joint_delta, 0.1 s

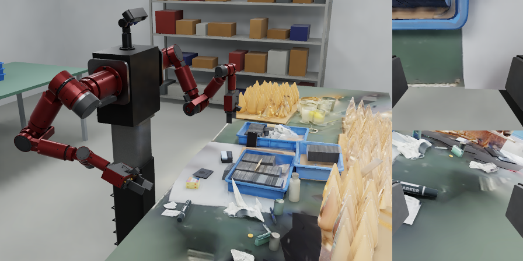R joints 53 -91 79 117 -50 -15 -154, 293 -445 140, 94 -1 -35, 10 -95 29, 78. L joints -115 -90 107 -117 -10 139 -23, 380 433 146, 2 0 -100, 1 -100 0, 78. Camera 945 -1676 869, -32 88 -34, 94 34 0

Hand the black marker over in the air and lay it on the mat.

R518539467515540439516500 L498495506504503498495500
